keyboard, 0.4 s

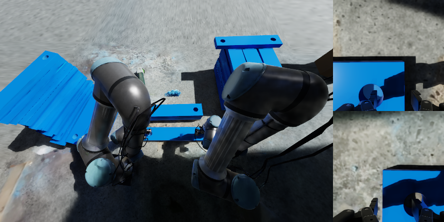R 247 922 200, 0 100 0, -100 0 1, 56. L -225 921 205, 0 100 0, -100 0 1, 56. Camera 968, -4 91 40, 100 5 0

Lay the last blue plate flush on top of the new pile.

R> f7 x1 L> f7
